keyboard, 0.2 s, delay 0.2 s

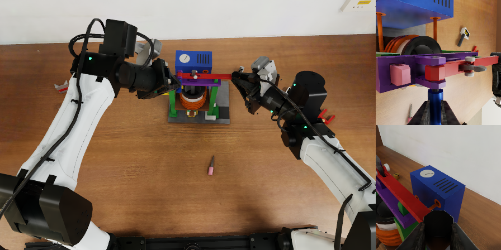R 138 549 354, -68 24 69, 71 -1 70, 21. L -29 545 333, 69 68 26, 70 -71 -2, 12. Camera 787, 1 93 37, 100 -1 0

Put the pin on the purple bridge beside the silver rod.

R> x21 L> w2 x12
